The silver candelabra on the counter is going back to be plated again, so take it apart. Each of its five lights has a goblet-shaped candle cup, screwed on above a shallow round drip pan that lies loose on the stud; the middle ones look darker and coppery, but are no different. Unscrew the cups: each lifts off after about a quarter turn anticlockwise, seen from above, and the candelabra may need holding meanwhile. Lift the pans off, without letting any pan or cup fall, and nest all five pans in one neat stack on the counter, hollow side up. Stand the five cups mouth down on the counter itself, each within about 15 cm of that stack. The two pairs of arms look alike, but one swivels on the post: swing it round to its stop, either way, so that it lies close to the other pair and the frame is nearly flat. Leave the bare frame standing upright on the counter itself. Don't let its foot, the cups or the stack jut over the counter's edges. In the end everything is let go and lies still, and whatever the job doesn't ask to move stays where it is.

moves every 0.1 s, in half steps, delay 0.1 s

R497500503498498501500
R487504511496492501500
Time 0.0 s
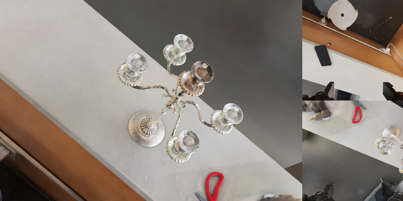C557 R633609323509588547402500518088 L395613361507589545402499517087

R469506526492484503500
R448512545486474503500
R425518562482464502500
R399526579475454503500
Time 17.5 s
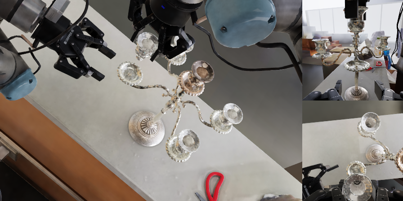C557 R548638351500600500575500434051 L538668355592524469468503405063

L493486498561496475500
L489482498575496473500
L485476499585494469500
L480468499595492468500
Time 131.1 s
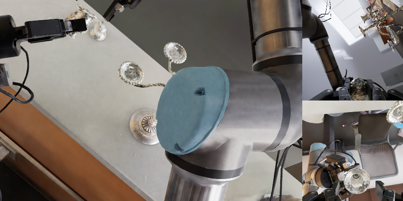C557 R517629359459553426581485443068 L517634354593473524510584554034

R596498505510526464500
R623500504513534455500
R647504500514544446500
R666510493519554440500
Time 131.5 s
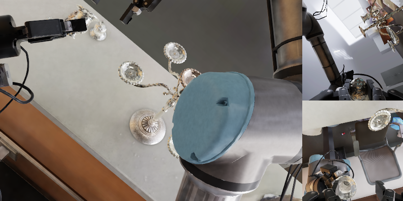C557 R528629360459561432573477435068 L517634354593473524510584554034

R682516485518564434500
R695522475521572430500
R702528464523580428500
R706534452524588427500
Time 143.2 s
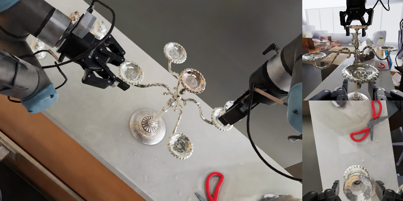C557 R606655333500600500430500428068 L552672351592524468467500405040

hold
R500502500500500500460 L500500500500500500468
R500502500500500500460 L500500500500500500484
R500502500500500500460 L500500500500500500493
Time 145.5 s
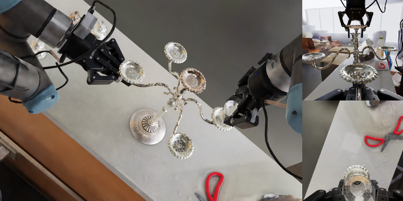C557 R606656333500600500478500403050 L553672351592524468467500405008

R500500500500430500490
R500500500500430500490
R500500500500430500490
R500498500500430500490
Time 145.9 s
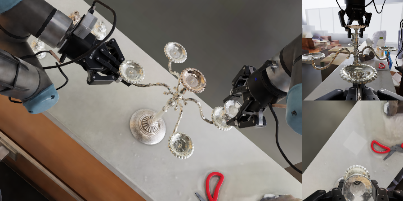C557 R606656333500600500507500400050 L553672351592524468467500405008

R500496500500430500490
R499494498500430500490
R499494498500430500490
R500492500500430500490
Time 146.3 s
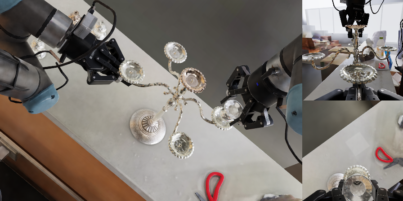C557 R606655333500600500536500407050 L553672351592524468467500405008

R500490500500430500490
R500490500500430500490
R500490500500430500490
R500482500500448500490 L500500500500500500540
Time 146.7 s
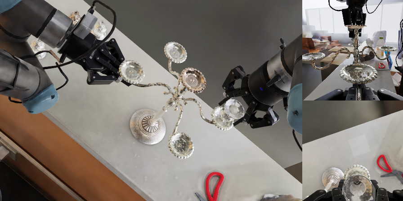C557 R606655332500600500561500421050 L553672351592524468467500405008

R501474502500464500490 L498500501500500500540
R501464502500480500490 L498500501500500500540
R501460502500490500490 L498500501500500500540
R501454502 L489498504500500500540
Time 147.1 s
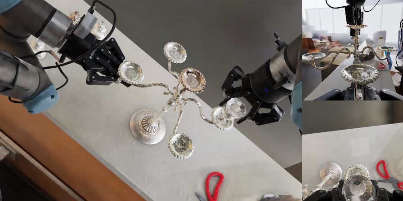C557 R606652332500600500574500433050 L553672351592524468467500405022

R500452500 L481494507500500500533
R500448500 L476492509500500500517
R500448500 L470488511500500500515
R500448500 L468488512500500500512
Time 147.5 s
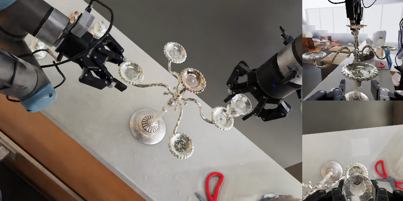C557 R606647332500600500575500434050 L551672352592525468467500405054

R500450500 L470488511500500500505
R500454500 L472488510
R500464500 L479490508
R501468502 L479490508
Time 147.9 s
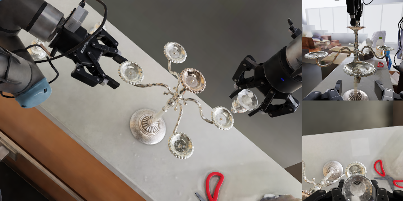C557 R606642332500600500575500434050 L547671353592525468467499405062

R501470502 L481492507
R501470502 L481492507
R500470500 L481492505
R500472500 L482492504
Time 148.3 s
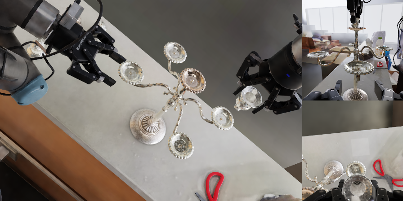C557 R606638332500600500575500434050 L545670354592525468467499405062

R500474500 L484492504
R500476500 L487492505
R500478500 L487492505
R500480500 L489492504
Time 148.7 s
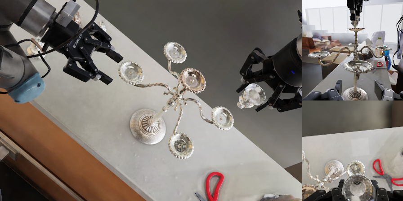C557 R606635332500600500575500434050 L543670355592525468467499405062

R500482500 L489494504
R501482502 L491494503
R501484502 L491494503
R501486502 L492494503
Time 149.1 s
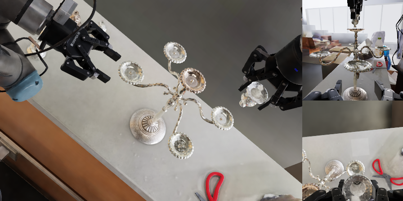C557 R606634332500600500575500434050 L541669355592525468467499405062

R500488500 L492494503
R500488500 L494494502
R500488500 L494494502
R500488500 L494496502
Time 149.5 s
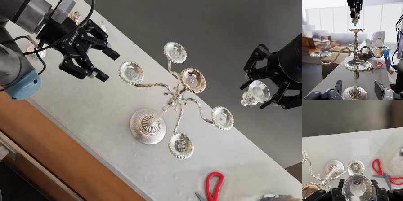C557 R606632332500600500575500434050 L541669355592525468467499405062

R500488500 L494496502
R500488500 L494496502
R500490500 L494494502
R501490502 L494494502
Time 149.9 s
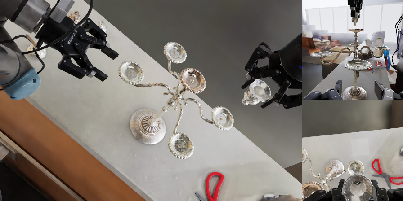C557 R606631332500600500575500434050 L540669356592525468467499405062

R501490502 L494494502
R501490502 L494496502
R500492500 L496496501
R500492500
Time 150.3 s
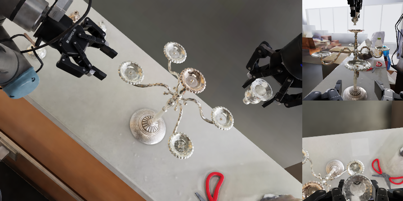C557 R606630332500600500575500434050 L539668356592525468467499405062

R500494500
R500496500
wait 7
L500500500504500499500
L500500500509500497500
L499498498521500492500
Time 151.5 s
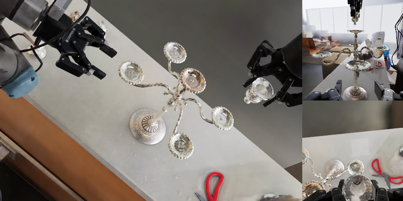C557 R606630332500600500575500434050 L539668356592525469468500405062

L497496497533500486500
L493492498546498481500
L490488497561496475500
L486482497573496473500
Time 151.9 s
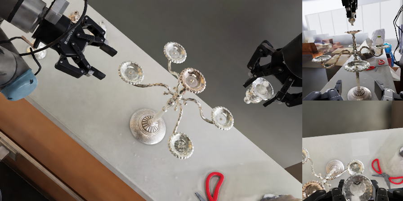C557 R606630332500600500575500434050 L539668356593524472468513406062

L482476496585494469500
L478470497595492468500
L471464498603490467500
L467456497610486464500
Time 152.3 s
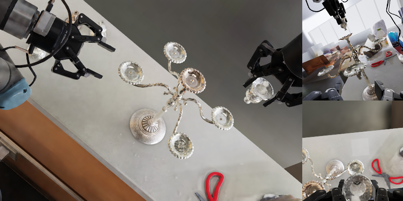C557 R606630332500600500575500434050 L537665356596520481474547416062

L458448496615484464500
L451442494617480466500
L445436495618478467500
L438430493616474468500
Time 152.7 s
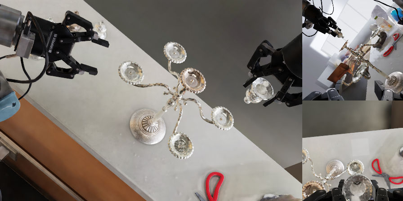C557 R606630332500600500575500434050 L532659355599511495488584447062

L433428492615472471500
L429426492609470473500
L424426491604468475500
L422426490596466478500
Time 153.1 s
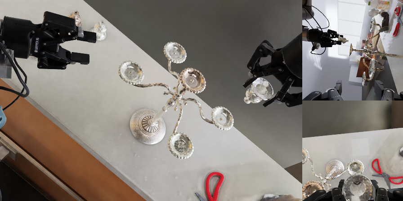C557 R606630332500600500575500434050 L525651354600497508504600492062

L424430490589466480500
L426436489579466484500
L430442489569470485500
L439450490557472488500
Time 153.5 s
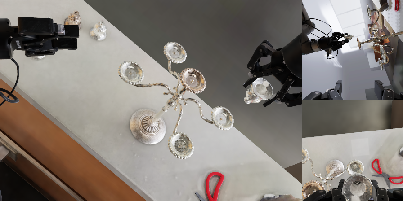C557 R606630332500600500575500434050 L516642353597483518511595530062

L449460493545478490500
L462472495533484492500
L475482496522490496500
L486490497512494498500
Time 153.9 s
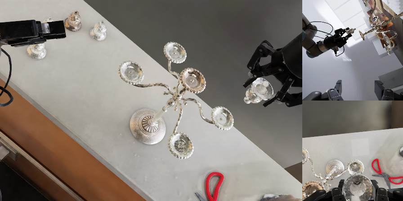C557 R606630332500600500575500434050 L509637352594474523511586550062

L493496498506496500500
L497498499
hold
hold
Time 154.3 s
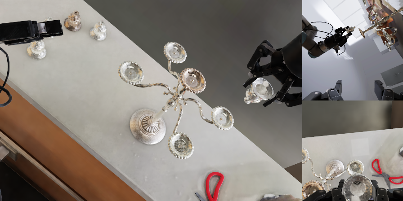C557 R606630332500600500575500434050 L508636352593473524510584554062

hold
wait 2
R495498504499500503490
R475496518493498509490
R445494535485494518490
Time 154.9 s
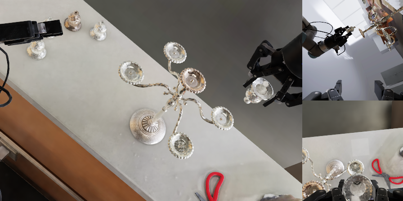C557 R606630333500600500575500434050 L508636352593473524510583554062

R407490555476490528490
R367488574466488536490
R327488587454486544490
R293490591445488548490
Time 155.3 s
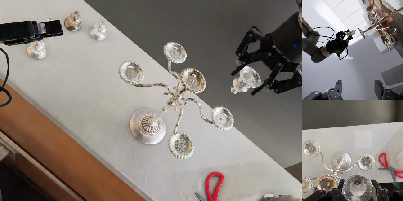C557 R596628338490599491577502437050 L508636352593473524510584554062

R263494591435488549490
R310498567448492538490
R294504560443494536490
R281510553439494531490
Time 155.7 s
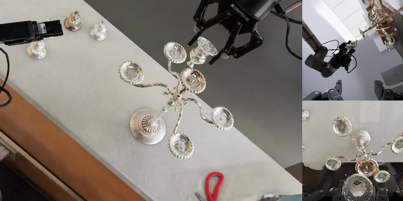C557 R571627349472590468580503440050 L508636352593473524510584554062

R257516546432496529490
R245524536427498527490
R301522522443498519490
R312526511445500514490
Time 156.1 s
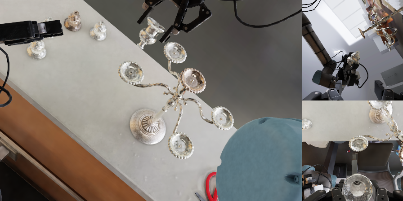C557 R544629355462574445581498441050 L508636352593473524510584554062

R331526504450500510490
R349526500455500506490
R378524498465500504490
R416518497475500503490
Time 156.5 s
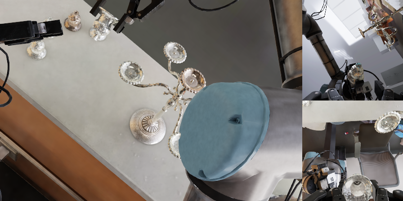C557 R523631356459559431581490443050 L508636352593473524510584554062

R450512497485500501490
R474506499492500501490
R487504500
R494502500
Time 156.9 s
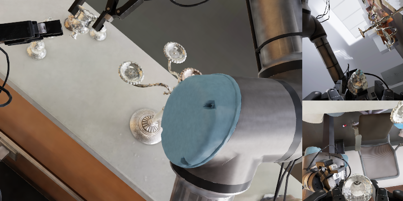C557 R515633355458553426581486444050 L508636352593473524510584554062

R496502501
hold
hold
hold
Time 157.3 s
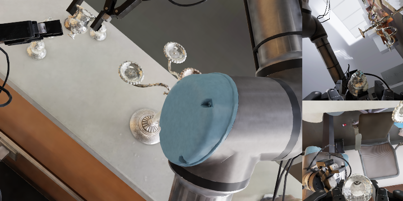C557 R515633355458553426581485444050 L508636352593473524510584554062

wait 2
L511500502
L523498504
L525498506
L532498507500500500492
L533496509500500500492
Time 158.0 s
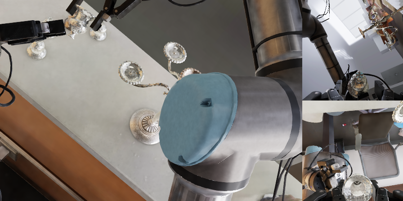C557 R514633356458553426581485444050 L510636353593473524510584554062

L533496509500500500492
L532494507
L532494507500502500495
L530492506
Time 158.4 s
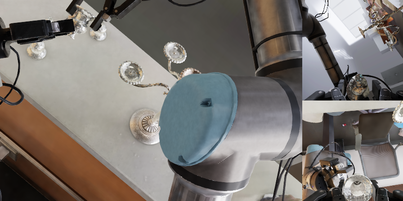C557 R514633356458553426581485444050 L513635354593473524510584554054

L527492505
L520494503
L515496501500500500460
L509498501500500500460
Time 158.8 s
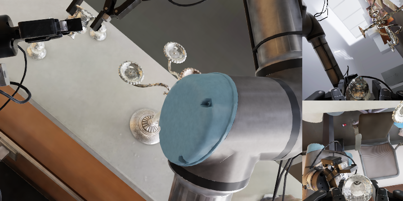C557 R514633356458553426581485444050 L516634354593473524511583554054

L506500500500500500460
hold
L502500499500500500460
L502500499500500500466
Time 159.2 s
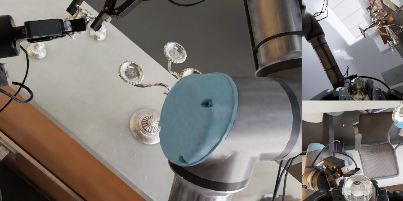C557 R515633355458553426581485444050 L517634355593473524510584554034

L502500499500500500466
L502500499500500500466
hold
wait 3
R497500499500500500518
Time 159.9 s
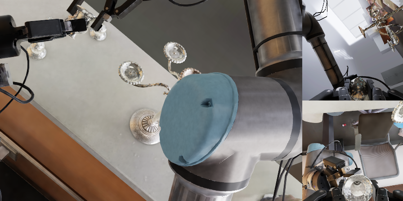C557 R515633356458553426581485444050 L517634355593473524510584554034

R497500499500500500518
R497498499500500500518
R497498499500500500518
R501494502500500500518
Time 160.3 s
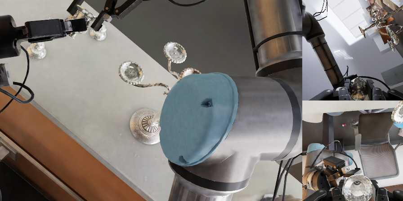C557 R515633356458553426581485444057 L518634355593473524510584554034

R501492504
R505488507
R505490509
R505492509
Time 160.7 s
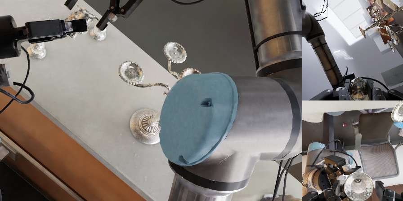C557 R515632356458553426581486444068 L518634354593473524511584554034

R505492509
R505494509
R505494509
R505494507
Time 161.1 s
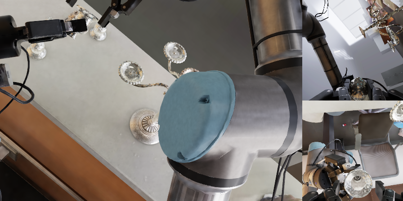C557 R515631357458553426581486444068 L518634354593473524510584554034

R505496507
R505496507
R505496507
R505496507
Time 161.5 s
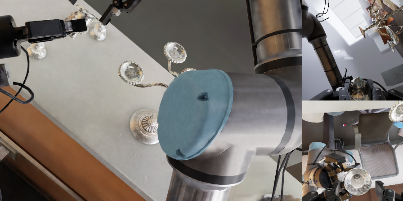C557 R516630357458553426581486444068 L518634355593473524510584554034

R504496505
R504496505
R504496505
R505496507
